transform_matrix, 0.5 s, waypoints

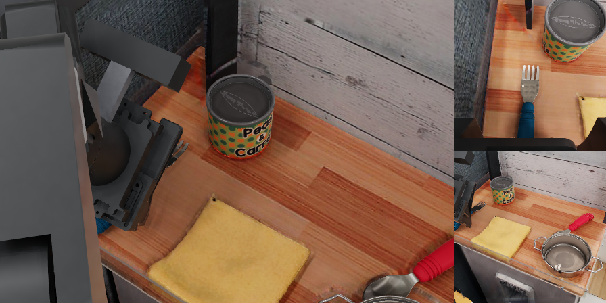R 230 195 14, 54 7 -84, 11 -99 -1, 44. Camera -25 -125 597, 50 37 -78, 60 -80 0
matrix: 0.832 0.114 0.542 0.230 0.090 -0.993 0.071 0.195 0.547 -0.010 -0.837 0.014; gripper: 0.044

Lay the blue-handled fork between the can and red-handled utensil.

matrix: 0.825 0.101 0.556 0.233 0.077 -0.995 0.067 0.189 0.560 -0.012 -0.829 0.014; gripper: 0.000
